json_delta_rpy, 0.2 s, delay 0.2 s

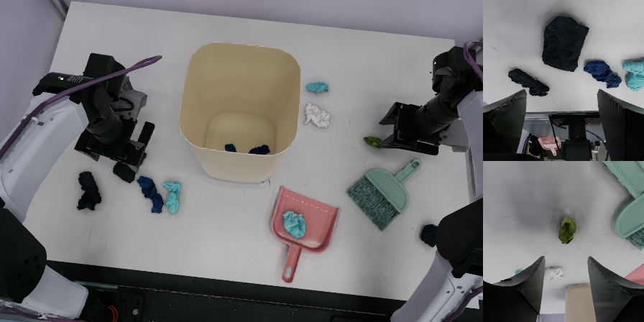R 452 -307 64, -1 2 -100, -99 14 1, 54. L 316 302 73, -1 5 -100, -17 -98 -5, 91. Camera 153 16 746, 28 2 -96, 11 -99 2

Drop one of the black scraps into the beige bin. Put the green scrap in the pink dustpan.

{"right": {"position": {"x": -0.5, "y": 0.0, "z": -5.0}, "rotation": {"roll": 0.0, "pitch": 0.0, "yaw": -0.4}, "grip": 0.57}, "left": {"position": {"x": 0.5, "y": -0.1, "z": -2.9}, "rotation": {"roll": 0.0, "pitch": 0.1, "yaw": -0.1}, "grip": 0.95}}
